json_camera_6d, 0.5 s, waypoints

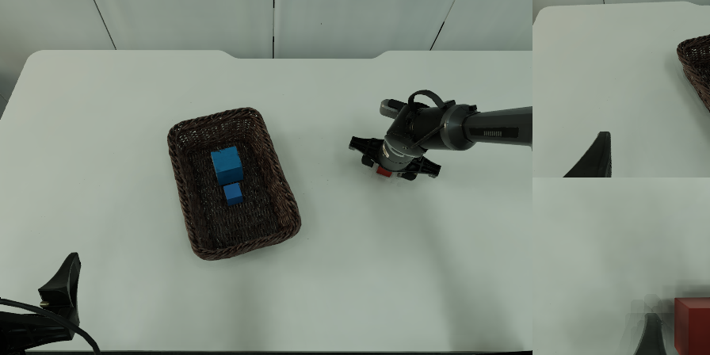R 245 -24 758, 15 21 97, 91 35 -21, 51. L -254 93 381, -5 -51 86, 100 -1 6, 100. Camera 672, 0 -49 -87
{"right": {"position": [0.245, -0.024, 0.758], "rotation": [0.382, -0.913, 0.142, 0.912, 0.349, -0.214], "gripper": 0.051}, "left": {"position": [-0.254, 0.093, 0.381], "rotation": [0.016, -0.862, -0.506, 0.998, -0.014, 0.056], "gripper": 0.100}}

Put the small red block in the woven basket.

{"right": {"position": [0.245, -0.025, 0.758], "rotation": [0.383, -0.913, 0.141, 0.912, 0.350, -0.211], "gripper": 0.000}, "left": {"position": [-0.254, 0.093, 0.381], "rotation": [0.016, -0.862, -0.506, 0.998, -0.014, 0.055], "gripper": 0.100}}
